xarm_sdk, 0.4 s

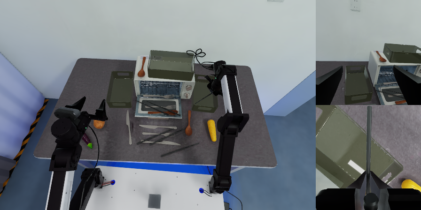R 500 -312 140, 19 -7 -98, -80 -59 -12, 5. L 269 275 359, 98 -18 -8, -17 -98 12, 88. Camera -90 8 939, 52 0 -85, 4 -100 2
right.set_servo_cartesian([499.6, -312.3, 140.2, -173.2, -9.9, -54.9])
right.set_gripper_position(52)
left.set_servo_cartesian([269.4, 275.2, 359.3, 122.5, -81.9, 47.7])
left.set_gripper_position(850)

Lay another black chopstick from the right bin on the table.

right.set_servo_cartesian([493.1, -311.0, 135.1, -173.6, -9.7, -54.8])
right.set_gripper_position(0)
left.set_servo_cartesian([269.4, 275.1, 359.4, 122.5, -81.9, 47.7])
